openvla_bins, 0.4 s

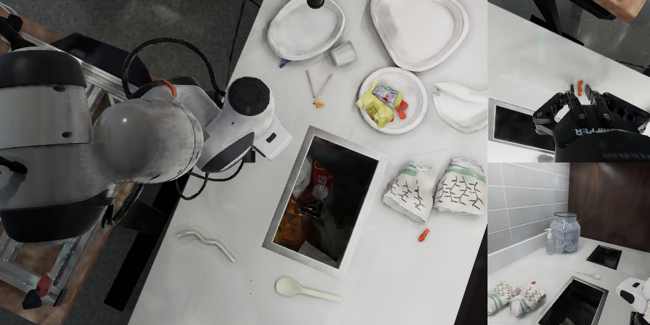R 10 -53 1283, 0 16 99, 0 -99 16, 33. Camera 1271, 0 -16 -99

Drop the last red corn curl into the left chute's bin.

128 127 127 128 128 128 24
